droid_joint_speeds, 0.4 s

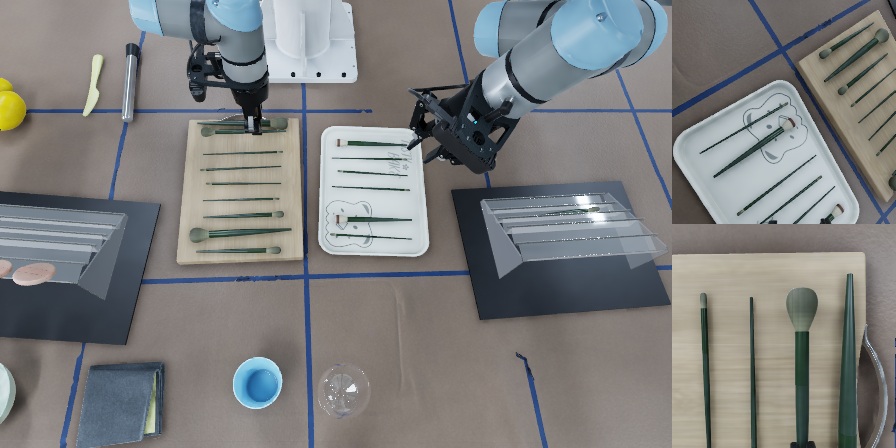R joints 18 -60 107 -94 102 167, 290 -105 54, 0 0 -100, -100 0 0, 7. L joints -50 -119 -104 -98 -141 -29, 465 181 231, -14 -35 -93, -53 -76 37, 32. Camera 847 -13 808, -40 8 -91, 6 100 6

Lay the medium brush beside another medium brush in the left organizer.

[0.00, 0.00, 0.00, 0.00, 0.00, 0.00, 1.00, -0.01, -0.02, 0.00, 0.02, -0.03, -0.01, 0.64]
